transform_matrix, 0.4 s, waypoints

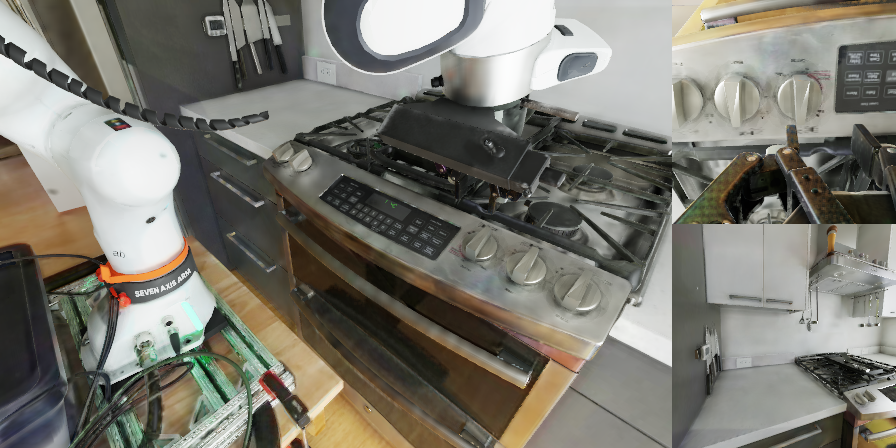R 341 -365 134, 36 2 -93, 1 100 2, 44. Camera -56 -513 371, 55 60 -59, 73 -69 -2
matrix: -0.935 0.007 0.355 0.341 0.014 1.000 0.019 -0.365 -0.355 0.023 -0.935 0.134; gripper: 0.044

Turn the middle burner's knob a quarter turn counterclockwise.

matrix: -0.936 -0.006 0.353 0.369 -0.006 1.000 -0.001 -0.375 -0.353 -0.003 -0.936 0.062
